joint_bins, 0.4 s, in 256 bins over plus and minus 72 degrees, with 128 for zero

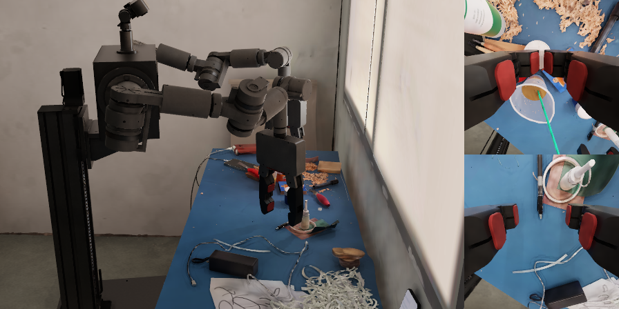R joints -10 92 25 -49 64 98 11, 480 -135 57, 5 3 -100, 57 -82 0, 106. L joints -162 -103 134 -31 -36 96 -77, 587 273 83, 4 3 -100, 66 -75 1, 13. Camera 76 -1767 884, 13 93 -34, 99 -14 0

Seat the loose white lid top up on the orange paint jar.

128 128 128 128 128 128 128 255 127 127 128 133 128 126 130 23
